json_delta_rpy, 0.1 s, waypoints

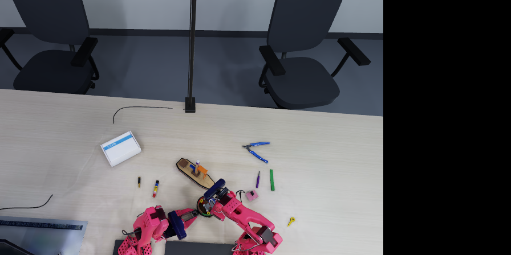R 102 -82 39, 2 0 -100, 86 -52 1, 7. L 110 6 18, 45 -78 -43, -87 -50 0, 19. Camera -105 24 878, 57 0 -82, 4 -100 3

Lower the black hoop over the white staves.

{"right": {"position": {"x": 0.0, "y": 0.0, "z": -9.0}, "rotation": {"roll": -0.1, "pitch": 0.1, "yaw": 0.0}, "grip": 0.00}, "left": {"position": {"x": 0.2, "y": -0.7, "z": 0.0}, "rotation": {"roll": 0.0, "pitch": 0.0, "yaw": -0.2}, "grip": 0.00}}
